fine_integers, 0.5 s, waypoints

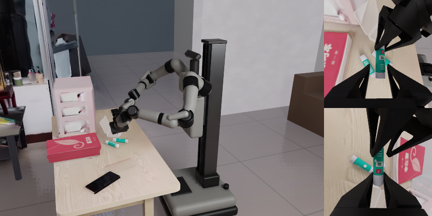R 535 -5 90, 41 44 -80, 86 9 50, 24. L 537 54 97, 3 -69 -72, -99 -11 7, 44. Base. Camera 720 1643 824, -26 -90 -34, -96 28 0
53538,-547,9033,18482,22800,9852,2413,53682,5374,9711,18824,-16390,6885,4367,0,0,0

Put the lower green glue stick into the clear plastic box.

53189,-5736,8497,19668,21257,9383,1184,53099,5117,10287,20586,-14921,7905,4498,-18,-2,6
